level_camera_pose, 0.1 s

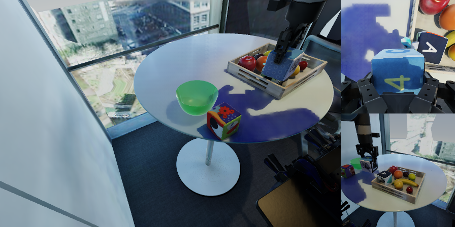R 343 284 500, 0 100 -1, 77 0 63, 69. Camera 463, -7 72 69, 100 9 0
R586571375500600499577500563069

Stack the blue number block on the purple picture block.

R568572368500600500543500590029
